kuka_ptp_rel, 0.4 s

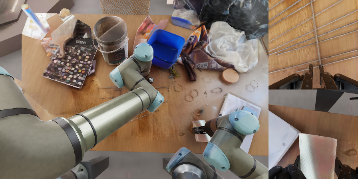R joints 51 -119 157 -129 -91 -45, 242 -331 45, 0 0 -100, -11 99 0, 65. L joints 44 -65 105 -131 -90 -34, 499 -17 41, 0 0 -100, 19 98 0, 14. Camera 172 9 794, 36 1 -93, 3 -100 -1

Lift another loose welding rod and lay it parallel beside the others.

R: GRIP(48.1)
L: PTP_REL {A1 1.42, A2 1.49, A3 -1.36, A4 -0.40, A5 -0.04, A6 -3.49}
L: GRIP(13.7)
